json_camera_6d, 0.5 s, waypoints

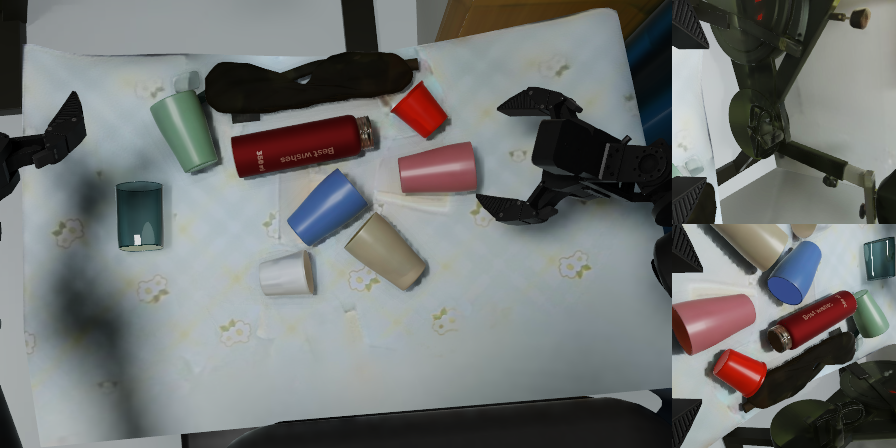R 190 -90 910, -58 -13 81, 24 -97 2, 108. L -349 -163 821, 16 -69 70, 98 19 -3, 108. Camera 1009, 0 -15 -99
{"right": {"position": [0.190, -0.090, 0.910], "rotation": [-0.781, -0.206, -0.590, 0.240, -0.971, 0.021], "gripper": 0.108}, "left": {"position": [-0.349, -0.163, 0.821], "rotation": [0.109, -0.696, -0.710, 0.982, 0.188, -0.033], "gripper": 0.108}}

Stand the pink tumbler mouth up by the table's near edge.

{"right": {"position": [0.175, -0.079, 0.959], "rotation": [-0.811, 0.142, -0.567, -0.137, -0.989, -0.052], "gripper": 0.108}, "left": {"position": [-0.349, -0.163, 0.821], "rotation": [0.109, -0.696, -0.710, 0.982, 0.188, -0.033], "gripper": 0.108}}
